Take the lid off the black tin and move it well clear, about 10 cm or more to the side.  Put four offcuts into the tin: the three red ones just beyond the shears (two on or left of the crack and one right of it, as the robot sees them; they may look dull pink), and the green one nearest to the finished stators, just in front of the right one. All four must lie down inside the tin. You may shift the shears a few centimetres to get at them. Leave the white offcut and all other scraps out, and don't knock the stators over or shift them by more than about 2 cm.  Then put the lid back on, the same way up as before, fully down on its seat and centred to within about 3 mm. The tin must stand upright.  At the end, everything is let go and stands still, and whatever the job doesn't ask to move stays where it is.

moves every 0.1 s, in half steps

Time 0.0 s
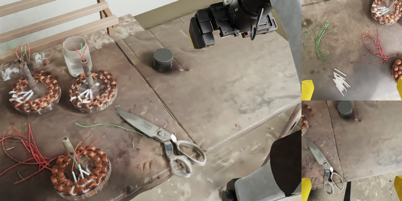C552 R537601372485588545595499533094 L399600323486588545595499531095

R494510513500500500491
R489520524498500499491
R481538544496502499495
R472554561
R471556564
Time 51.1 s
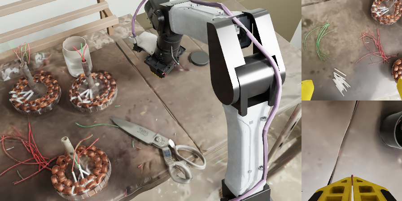C552 R509658401490597523561487578001 L399600323486588545595500531094

R507450590520508504499
R509446607522510504499
R508452588520508504499
R509450584520508504499
R510450588518510503499
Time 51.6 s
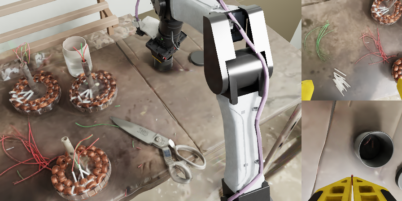C552 R510655415490595528565485574001 L399600323486588545595500531094

R509446605519512506499
R511450584519510506499
R513480564510512503499
R510504551501514502499
R505504547503514503499
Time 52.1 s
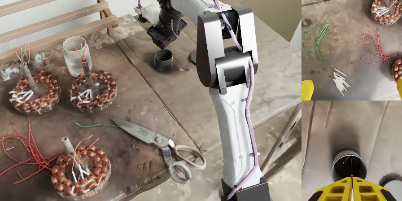C552 R511656428490595530569485571001 L399600323486588545595500531094

R509512526499514502499
R510504509500512500499
R507498510502512501499
R505498512502510501499
R505502510502508501499
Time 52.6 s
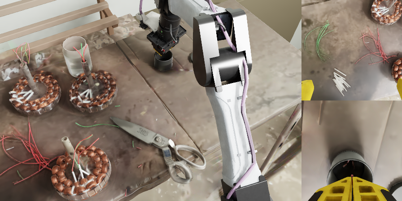C552 R511662427492597525572488568001 L399600323486588545595500531094

R505500512504508501499
R504494514504508499499
R503496511504508499499
R503498511504506499499
R505498512504506499499
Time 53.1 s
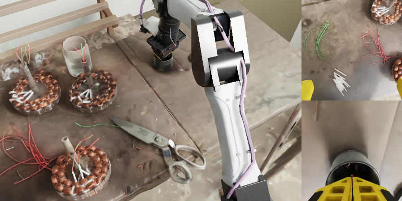C552 R511666427493597522573490567001 L399600323486588545595500531094

R504492514504506499499
R504490514506506500499
R502486515506504500499
R504484516508504500499
R502484515508504500499
R502484515508504500499
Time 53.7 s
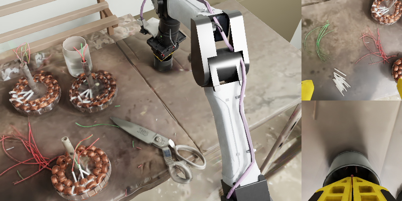C552 R511667426493597521574491566001 L399600323486588545595500531094

R502484513506504500499
R503486511506502500499
R503486511506502500499
R501486511
R502486509
R502486509
R502488509
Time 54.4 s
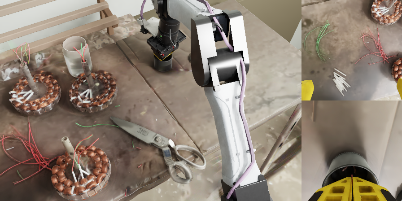C552 R512667427493597522575490566001 L399600323486588545595500531094

R500488506
R501488504
R501488504
R501490502
R499490502
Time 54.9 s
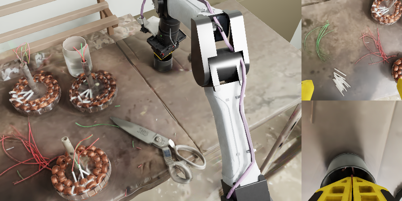C552 R512666428493597523575490565001 L399600323486588545595500531094

R500492500
R500492500
R500492500
R498492499
R500492500
R500494500
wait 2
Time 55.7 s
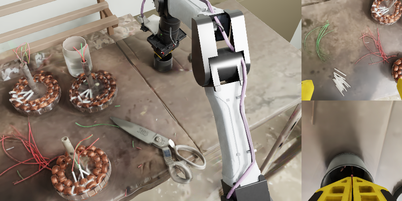C552 R512665428493597524575490565001 L399600323486588545595500531094

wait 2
R500502500498500499514
R500502500498500499508
hold
R502510494
R502512494
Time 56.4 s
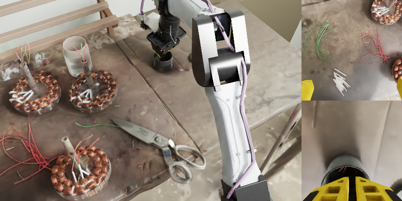C552 R511664429492596525575489565007 L399600323486588545595500531094

R502512494
R501512496
R501486498504494499500
R498458499511490499500
R498418499519482499500
R496378501527476501500
R478392475524470509512
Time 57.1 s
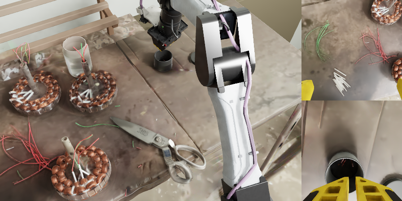C552 R512654428491594532571484569010 L399600323486588545595500531094

R463430448516468515512
R454474435506468516507
R442504435501468519500
R430514438502468523500
R426514431500468527500
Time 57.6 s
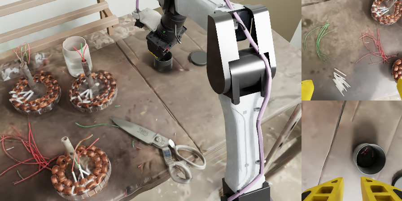C552 R507651414479593529561490579019 L399600323486588545595500531094

R441498454505476524500
R439490458509476526500
R439492453509476527500
R433500435506472529500
R441496452505476524500
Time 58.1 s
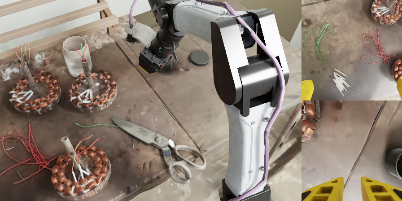C552 R499654402465590524552498586019 L399600323486588545595500531094

R441496452507476527500
R438498449508476529500
R435504429508474531500
R442496448507478527500
R439494451509478527500
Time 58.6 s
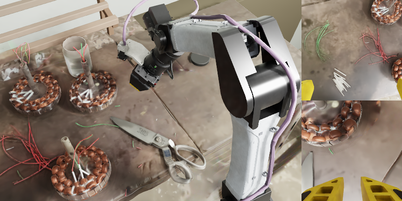C552 R491657390452586519542504591019 L399600323486588545595500531094

R439498451510476530500
R438508434508474531500
R446502449507480527500
R454508470508482521500
R463514485510482517500
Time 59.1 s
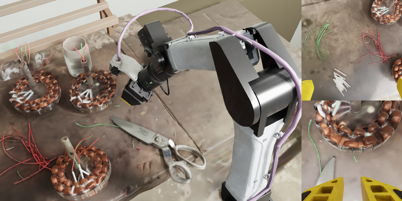C552 R484660381441580515532506595019 L399600323486588545595500531094

R467524484507482512500
R470530481504482509500
R476528483502484507500
R484534485500486506500
R487534488499488504500
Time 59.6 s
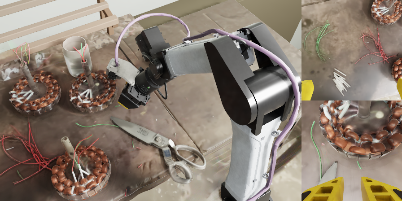C552 R481663381438577514527504596019 L399600323486588545595500531094

R487536488499488502500
R489536488498488501500
R489534488498488501500
R489534488498488501500
R488530490499490502500
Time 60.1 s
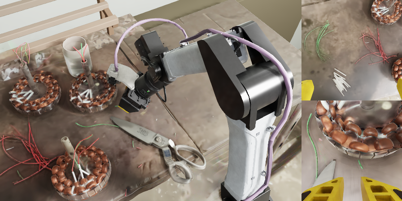C552 R482667380439579512524504597019 L399600323486588545595500531094

R488522490499490504500
R488516490501492504500
R489516488499492504500
R489516488499492504500
R489516487497492503500
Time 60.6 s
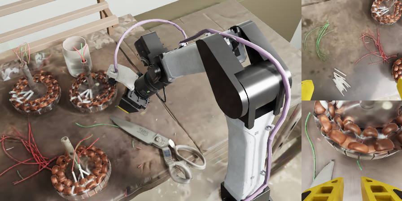C552 R481668381439578512523503597019 L399600323486588545595500531094

R489516487497494503500
R491514487497494503500
R495510490
R497504495
hold
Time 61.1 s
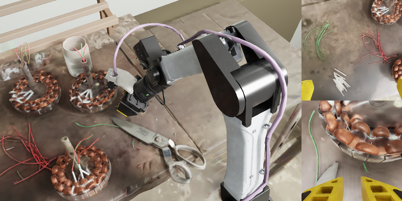C552 R480670379438578509520504598019 L399600323486588545595500531094

hold
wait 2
R496506507502500501500
R492510514
R491514518506500502500
R491506516
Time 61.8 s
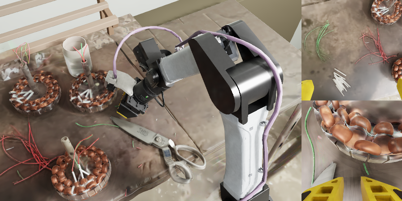C552 R480673380438578509520505598019 L399600323486588545595500531094

R488498521507500504500
R488498521507500504500
R487502523507500504500
R486500525509500505500
R486494525509500505500
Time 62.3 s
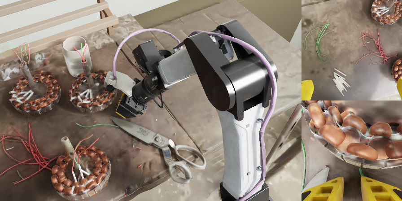C552 R478675382436576510520503598019 L399600323486588545595500531094

R488492521507500504500
R491492518506502502500
R493492517
R494492515
R494492515
R494492513
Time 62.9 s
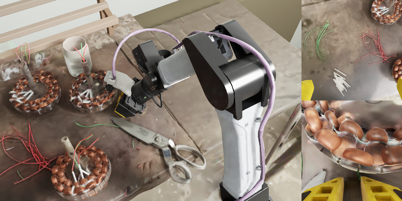C552 R478675382435576511519502598019 L399600323486588545595500531094

R496492513
R499492510
R500496508
R503498505
hold
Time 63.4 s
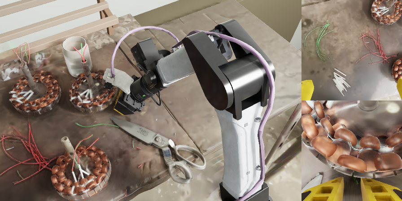C552 R477674384436575513520500598019 L399600323486588545595500531094

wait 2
R500504500
R502508499498500499500
R503512497
R503516497496500499500
R503514497
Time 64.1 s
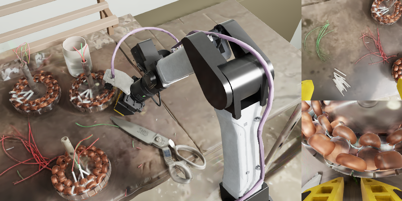C552 R477675384436576513520500598019 L399600323486588545595500531094

R503510497
R501508496
R501508496
R503508497
R503508497
R503508497
R502508494
R500508494
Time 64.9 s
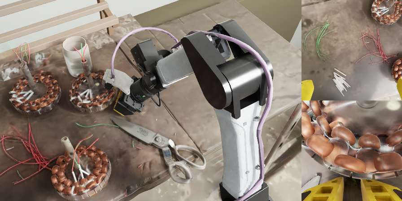C552 R477675384436575513520500598019 L399600323486588545595500531094

R500508494496498501500
R502508494496500501480
R502508494496500499480
R503508490494500498494
R505508491
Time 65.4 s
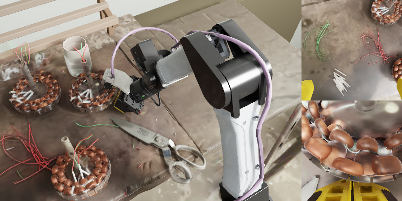C552 R476675385435575513520500598002 L399600323486588545595500531094

R505508491
R505508491
R504508493
R504506495
R502506494
R504506495
R504506495
R504506495
R504506495
R504506495
R504506495
R507480490496504499498
R511456482492508500498
R523422486488516499498
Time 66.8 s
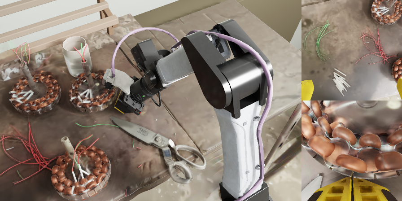C552 R478675382436576510522506597002 L399600323486588545595500531094

R531390494490522499498
R533386537501524496498
R534392576510524493498
R538412600516524488498
R529438573513518489498
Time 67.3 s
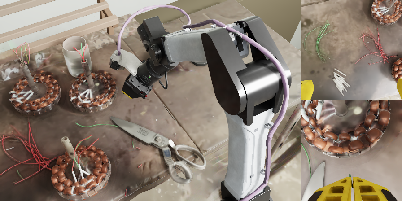C552 R485661388444582513536510593002 L399600323486588545595500531094

R533458566510516486498
R536466571509518484498
R542456591513522483498
R531450580518516489498
R534448578518516489498
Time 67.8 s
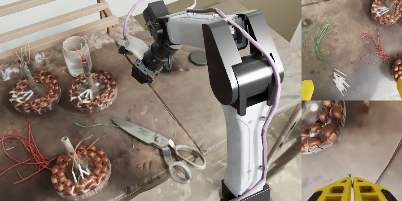C552 R492660398455588517546507588002 L399600323486588545595500531094

R535450581517518486498
R541448595518522482498
R534452578518518489498
R536450577518518487498
R539450580518520487498
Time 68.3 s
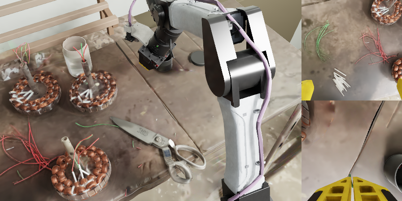C552 R499657409467592521556500583002 L399600323486588545595500531094

R543444598521522483498
R536448579522518490498
R540450578520520487498
R542450579519522485499
R544448594521524483499
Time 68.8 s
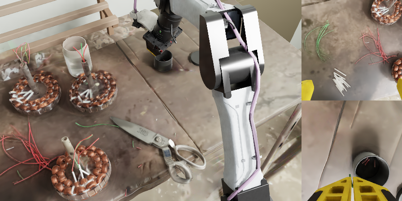C552 R506654422480594528564491576002 L399600323486588545595500531094

R544476579515528485499
R542502556506528487499
R529504536505522491499
R517506521504518495499
R508496517506514500499
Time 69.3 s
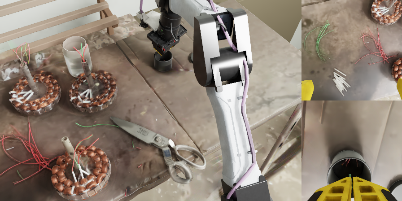C552 R511661427491597524573490568002 L399600323486588545595500531094

R503492520508512502499
R500492521510510503499
R500496521510508503499
R500494523510508501499
R498492522510506501499
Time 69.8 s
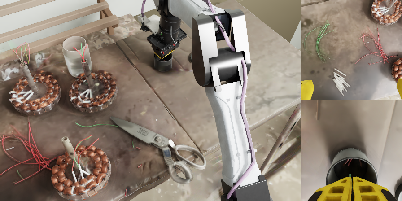C552 R512665426493598521576492564002 L399600323486588545595500531094

R498494522510506501499
R498492522510506501499
R498490522512506503499
R498486522512504501499
R498484522512502501499
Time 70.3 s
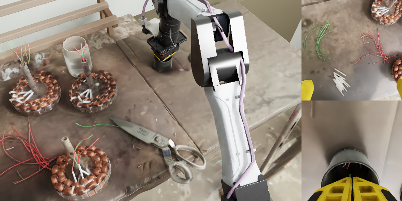C552 R512667425493598519578493562002 L399600323486588545595500531094

R498484522512500501499
R498484522512500501499
R496484522512500501499
R496484522512500501499
R498484522512500501499
R499486518510500501499
R497486516508500500499
R497488510506500502499
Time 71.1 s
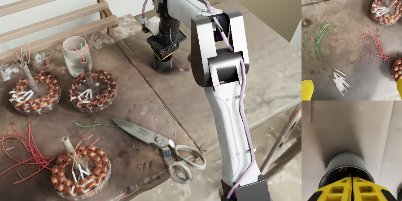C552 R512666427493597522578492562001 L399600323486588545595500531094

R498488506
R498490506
R498490501
R498490501
R499490502
R499492502
R499492502
R499492502
R499492502
R499492502
R499492502
R499492502
R499492502
R500492500
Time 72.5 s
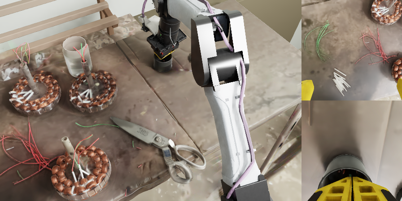C552 R512666428493597523578491562001 L399600323486588545595500531094

R500494500
R501496498
hold
R501496498500500500514
R501496498500500500507
hold
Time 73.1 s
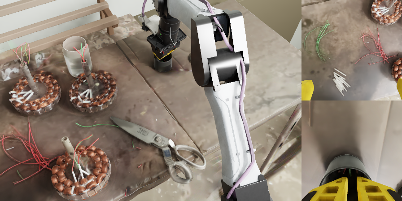C552 R512666428493597523578491561008 L399600323486588545595500531094

hold
hold
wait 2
R500480500503506503500
R499458502508512507500
R499424504516522511500
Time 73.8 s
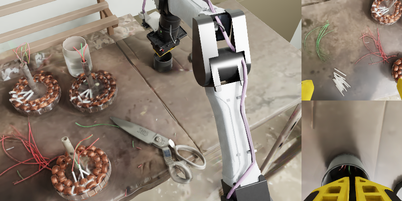C552 R512661428492596526580491559007 L399600323486588545595500531094

R499400504518528516500
R522416510520536516540
R544446513518540518540
R570498516513538514540
R585532522510536509540
